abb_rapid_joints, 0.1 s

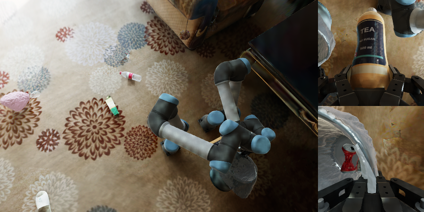R joints -16 -127 138 -123 -109 127, -312 -177 271, -25 41 -88, 49 -73 -48, 6. L joints -331 -111 82 -53 -84 -255, -142 -60 514, 17 -3 -99, 96 25 16, 60. Camera -12 331 1455, 26 -15 -96, -50 -87 0
T_ROB_R: MoveAbsJ [-15.7,-127.0,138.1,-123.2,-108.9,127.4], vmax, fine, tool0;
T_ROB_R: g_MoveTo 6.3;
T_ROB_L: MoveAbsJ [-330.8,-111.2,82.4,-53.4,-83.7,-255.1], vmax, fine, tool0;
T_ROB_L: g_MoveTo 60.4;

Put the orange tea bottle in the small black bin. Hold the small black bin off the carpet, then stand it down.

T_ROB_R: MoveAbsJ [-16.9,-127.7,139.0,-124.6,-108.8,127.0], vmax, fine, tool0;
T_ROB_R: g_MoveTo 0.2;
T_ROB_L: MoveAbsJ [-335.2,-99.3,73.2,-59.0,-78.7,-269.2], vmax, fine, tool0;
T_ROB_L: g_MoveTo 21.0;
